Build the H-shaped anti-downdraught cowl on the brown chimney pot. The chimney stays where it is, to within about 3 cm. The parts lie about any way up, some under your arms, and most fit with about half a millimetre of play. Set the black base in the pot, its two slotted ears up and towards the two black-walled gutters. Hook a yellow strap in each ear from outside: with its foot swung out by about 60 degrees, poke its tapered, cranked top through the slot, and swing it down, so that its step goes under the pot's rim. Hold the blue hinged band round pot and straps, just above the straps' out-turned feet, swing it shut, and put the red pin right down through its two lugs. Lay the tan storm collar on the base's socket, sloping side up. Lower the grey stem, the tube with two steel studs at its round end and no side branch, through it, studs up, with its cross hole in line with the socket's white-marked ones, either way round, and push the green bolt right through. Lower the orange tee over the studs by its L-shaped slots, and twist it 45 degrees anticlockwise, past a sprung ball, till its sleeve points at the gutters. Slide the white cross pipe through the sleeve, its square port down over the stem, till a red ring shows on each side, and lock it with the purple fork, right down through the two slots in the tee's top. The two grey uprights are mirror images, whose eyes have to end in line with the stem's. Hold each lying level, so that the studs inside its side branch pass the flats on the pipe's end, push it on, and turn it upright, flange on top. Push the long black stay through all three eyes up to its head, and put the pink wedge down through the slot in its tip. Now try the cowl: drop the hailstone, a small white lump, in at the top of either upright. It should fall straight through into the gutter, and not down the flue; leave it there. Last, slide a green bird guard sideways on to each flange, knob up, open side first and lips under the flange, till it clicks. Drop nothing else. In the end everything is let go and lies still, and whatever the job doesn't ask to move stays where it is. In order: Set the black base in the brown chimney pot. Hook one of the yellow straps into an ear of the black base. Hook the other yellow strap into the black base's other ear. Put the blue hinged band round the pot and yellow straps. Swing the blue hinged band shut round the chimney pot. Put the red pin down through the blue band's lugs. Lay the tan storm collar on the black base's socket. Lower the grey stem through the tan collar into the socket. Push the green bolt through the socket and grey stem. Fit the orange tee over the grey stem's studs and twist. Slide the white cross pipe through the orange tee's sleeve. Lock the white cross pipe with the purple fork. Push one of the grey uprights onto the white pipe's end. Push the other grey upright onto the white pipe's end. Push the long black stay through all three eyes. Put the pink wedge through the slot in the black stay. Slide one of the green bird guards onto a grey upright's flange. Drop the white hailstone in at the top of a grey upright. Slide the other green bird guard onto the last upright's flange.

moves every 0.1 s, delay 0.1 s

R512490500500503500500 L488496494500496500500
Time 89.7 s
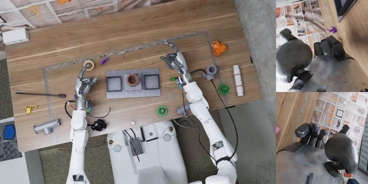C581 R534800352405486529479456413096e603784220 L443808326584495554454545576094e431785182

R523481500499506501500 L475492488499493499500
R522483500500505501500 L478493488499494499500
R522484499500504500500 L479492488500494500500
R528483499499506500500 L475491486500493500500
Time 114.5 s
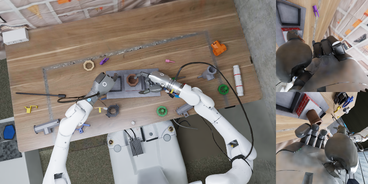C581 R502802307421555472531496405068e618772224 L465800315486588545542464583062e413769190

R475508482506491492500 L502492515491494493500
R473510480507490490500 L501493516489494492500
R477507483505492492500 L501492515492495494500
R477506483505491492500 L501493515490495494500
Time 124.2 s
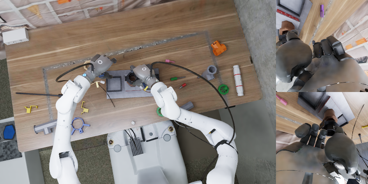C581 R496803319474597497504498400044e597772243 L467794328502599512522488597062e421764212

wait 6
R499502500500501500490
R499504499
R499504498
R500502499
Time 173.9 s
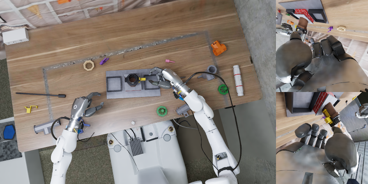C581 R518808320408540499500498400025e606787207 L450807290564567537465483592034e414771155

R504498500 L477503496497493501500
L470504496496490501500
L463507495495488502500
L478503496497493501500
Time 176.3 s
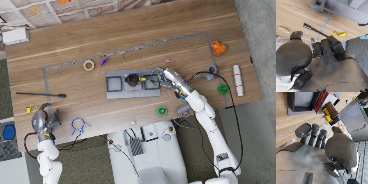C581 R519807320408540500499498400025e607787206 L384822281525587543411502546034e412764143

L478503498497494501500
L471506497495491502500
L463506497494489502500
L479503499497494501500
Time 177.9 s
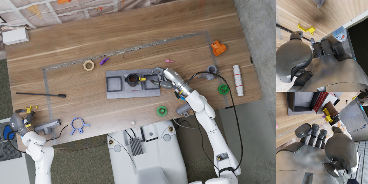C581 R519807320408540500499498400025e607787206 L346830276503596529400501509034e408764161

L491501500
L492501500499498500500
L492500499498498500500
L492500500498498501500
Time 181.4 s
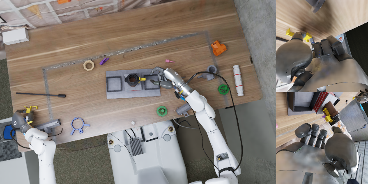C581 R519807320408540500499498400025e607787206 L341842278501596527400500504017e411769169

L500500500500500500486
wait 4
L500489500
L500479500
L499472501
L500474501
L501485500
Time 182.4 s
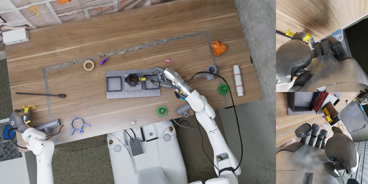C581 R519807320408540500499498400025e607787206 L341835278500596527400500503017e409767168

L500494500
hold
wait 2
L500496504500502505490
L501492509500504510490
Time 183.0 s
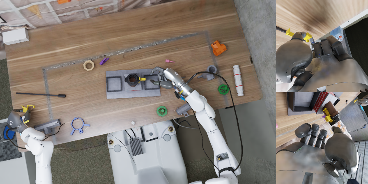C581 R519807320408540500499498400025e607787206 L341832278499596527400498504017e408766167

L505489514500507514490
L506487517500508516490
L507486518500509517490
L509487519500509517490
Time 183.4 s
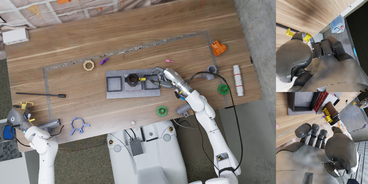C581 R519807320408540500499498400025e607787206 L341827283482594528403478512017e408767168

L511488519500509517490
L512488518500510517490
L512488517500510517490
L512488517499510517490
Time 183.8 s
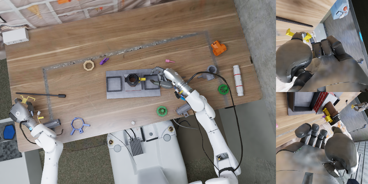C581 R519807320408540500499498400025e607787206 L345820291463587532414454524017e409767169

L514489518499510516490
L515489518499510516490
L517490517499510516490
L518490517499510516490
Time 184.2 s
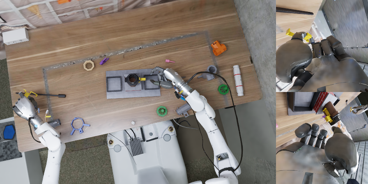C581 R519807320408540500499498400025e607787206 L350815298448576538432436535017e409767171

L519491516499510516490
L519492516499511516490
L520493516499511516490
L520493515498511516490
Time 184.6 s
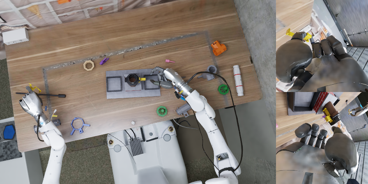C581 R519807320408540500499498400025e607787206 L358810304438563546455423544017e409767173

L521495515498511515490
L522495514498511516490
L522497513498511516490
L523498513497511515490
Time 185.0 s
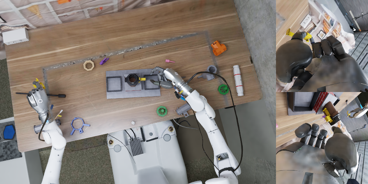C581 R519807320408540500499498400025e607787206 L367807310433549555481416551017e408767176

L522499513497511515490
L523498512497512515490
L523501511497512515490
L523502510496511515490
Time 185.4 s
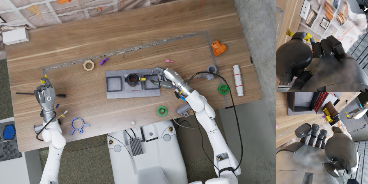C581 R519807320408540500499498400025e607787206 L376806315433536565509417555017e408766179

L523503510496511515490
L523504509496511515490
L521505508496511515490
L521506507495511515490
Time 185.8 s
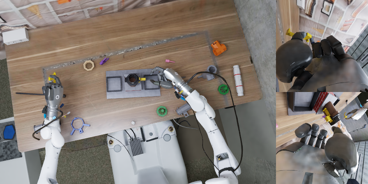C581 R519807320408540500499498400025e607787206 L386807319438526574535425556017e407764182

L520507507495511515490
L520508506495511515490
L519509505494511515490
L519510504494511515490
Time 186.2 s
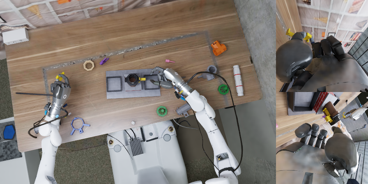C581 R519807320408540500499498400025e607787206 L395810321446519582559439553017e406762185

L517510504494511514490
L516511503494511514490
L514511502493510515490
L513512501493510515490
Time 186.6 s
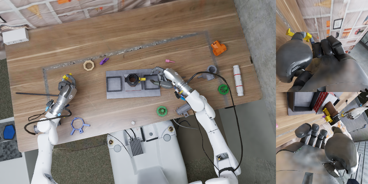C581 R519807320408540500499498400025e607787206 L403815322456516588578459547017e405758188

L513512501493510514490
L513513501493510514490
L510513500492509515490
L510512499492509515490
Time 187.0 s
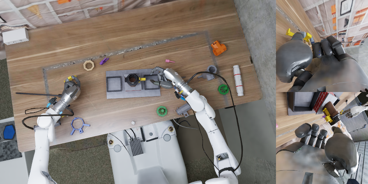C581 R519807320408540500499498400025e607787206 L407821322465517592591482538017e404755191

L508511498492509515490
L507512498492509514490
L505513499494507511490
L504512499495505508490
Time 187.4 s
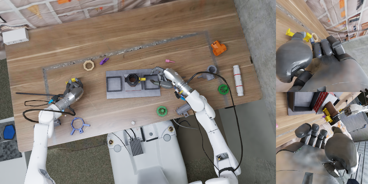C581 R519807320408540500499498400025e607787206 L410827321472520594596505527017e402751194

L504512499496504506490
L503509500498503503490
L502508501
L501509500
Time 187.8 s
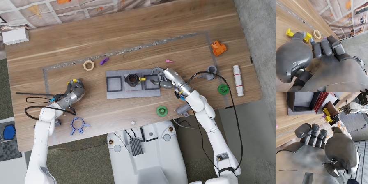C581 R519807320408540500499498400025e607787206 L411831321475523594597513522017e403751196

L501509499
L502510499
L502508499
L502505499
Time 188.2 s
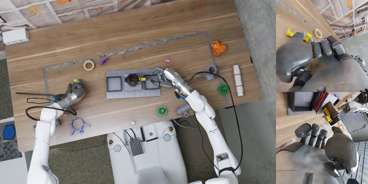C581 R519807320408540500499498400025e607787206 L410834321475522594597513522017e404753197

L501503499
L502502500
L502501500
L502501500
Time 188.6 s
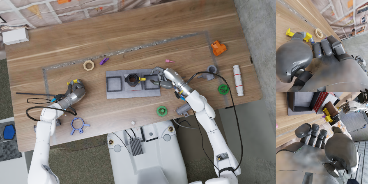C581 R519807320408540500499498400025e607787206 L410835321475523594597513522017e405753197

L502501500
L502501500
L502501500
L502501500
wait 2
L502502499
L502504499499500501490
L502506499
L502506500
L501503501
L499502499
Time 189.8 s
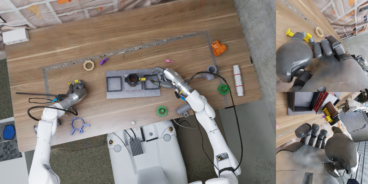C581 R519807320408540500499498400025e607787206 L411837321475523594597514522017e405754198

hold
hold
L501500500500500500514
L502500500
L502500500500500500505
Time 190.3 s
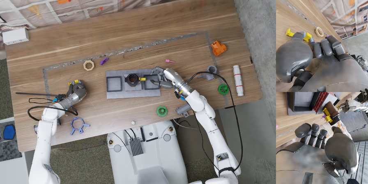C581 R519807320408540500499498400025e607787206 L412837321475523594597514522021e405754198

L502500500
L501500500500500500505
L501500500500500500508
L500501500500500500511
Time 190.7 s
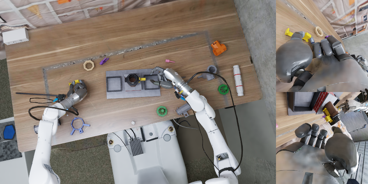C581 R519807320408540500499498400025e607787206 L412837321476523594597514522025e405754198

L500500500500500500508
hold
hold
hold
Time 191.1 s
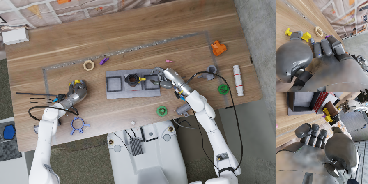C581 R519807320408540500499498400025e607787207 L412837321476523594597514522034e405754197

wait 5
R496496503500498495500 L497490493
R493493505501495490500 L493480487
R490486508503493486500 L491471483501497499500
R489484509503493484500 L494468483503496498500
R491486507503495489500 L499479487503498499500
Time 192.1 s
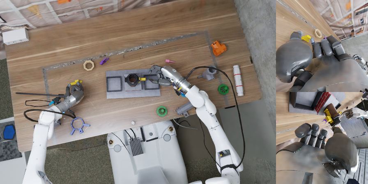C581 R517806322416554494505498400025e609784211 L409829316473523594596513525034e401749191

R489485507504496489500 L504492495505493497500
R488489507504496484500 L506499501508487494500
R484482509506497482500 L508503501509486492500
R483479510507498482500 L507504501509485492500
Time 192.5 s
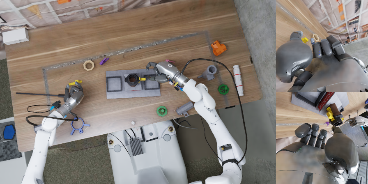C581 R514802325429570493510500401025e610781220 L409824314461516591592505539034e399748184

R481479509508499483500 L508503502508484492495
R481479509508500483500 L509503502507484491495
R480479509509502484500 L509502503506484491500
R479478509510504486500 L508501504505484490500
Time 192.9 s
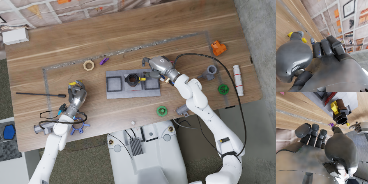C581 R509796330449586501510507401025e608777229 L410825315442512581580490559031e401753182

R479481506509504490500 L508501504504484490500
R480485503508503493500 L507500504503484490500
R487492501504502496500 L507501504502483490500
R492497498 L507500505502483490500
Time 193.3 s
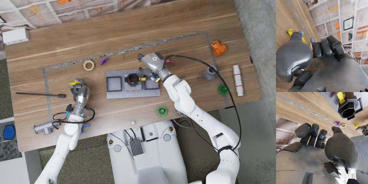C581 R503790333462592515505518402025e603775236 L411826317426517565562477575031e404759183

R497499499 L508499506500484490500
R498499499 L507499505499484489500
R498498499 L507498506499484489500
R498498499 L507497507498484490500
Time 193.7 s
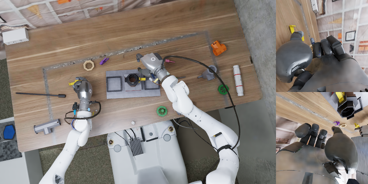C581 R502790333463592515505518402025e602775237 L413827318416529546538471588031e409765186

R499499500 L506497507496484490500
L505496508496484489500
L505495509495485489500
L504496508494485490500
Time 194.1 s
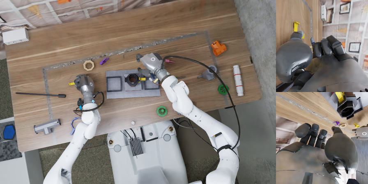C581 R502790333463592515505518402025e602775237 L415827319413544523512474596031e414769193

L503496508492486490500
L504497508492486490500
L502495509491487490500
L502496508490487490500
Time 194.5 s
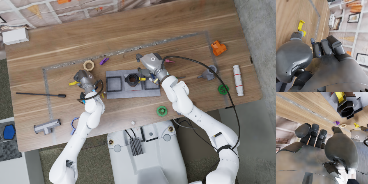C581 R502790333463592515505518402025e602775237 L417828321418558499489486598031e420769203

L499495508491489492500
L500496507493492494500
L499497504496496497500
L499498502
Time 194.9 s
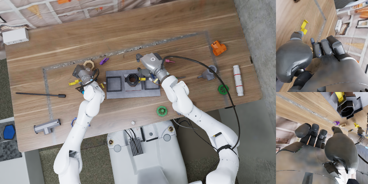C581 R502790333463592515505518402025e602775237 L417827323426564482476499597031e425767212

hold
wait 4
L498508499
L495516498501499500500
L495515497
